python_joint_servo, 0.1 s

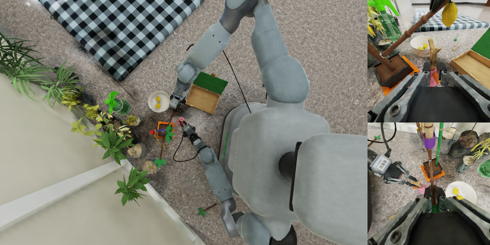R joints 10 24 -87 104 48 -12 -19, 372 -163 219, 18 55 -82, 95 -31 0, 9. L joints 66 -66 29 -87 -15 -1 -12, 328 -117 128, 63 -64 -44, -71 -71 1, 14. Camera 286 -44 1251, 2 -6 -100, -99 -15 -1
right.servo_j([0.182, 0.416, -1.517, 1.820, 0.832, -0.216, -0.336])
right.gripper.move(0.009)
left.servo_j([1.157, -1.155, 0.514, -1.513, -0.255, -0.012, -0.215])
left.gripper.move(0.014)

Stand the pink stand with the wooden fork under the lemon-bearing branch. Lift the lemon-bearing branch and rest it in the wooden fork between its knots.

right.gripper.move(0.002)
left.servo_j([1.153, -1.158, 0.513, -1.510, -0.253, -0.010, -0.215])
left.gripper.move(0.006)
